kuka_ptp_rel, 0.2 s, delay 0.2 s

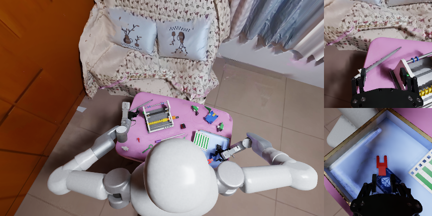R joints 70 87 -128 -90 13 -46 46, 119 -348 55, -26 65 -71, 93 38 0, 28. L joints -42 71 70 -124 -88 14 45, 468 230 219, 81 -11 -58, -14 -99 -1, 68. Camera 46 33 1262, 37 -1 -93, -7 -100 -2

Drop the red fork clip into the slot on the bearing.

R: PTP_REL {A1 -1.04, A2 -1.52, A3 -0.50, A4 0.50, A5 -1.25, A6 0.41, A7 -2.38}
R: GRIP(27.2)
L: GRIP(69.3)
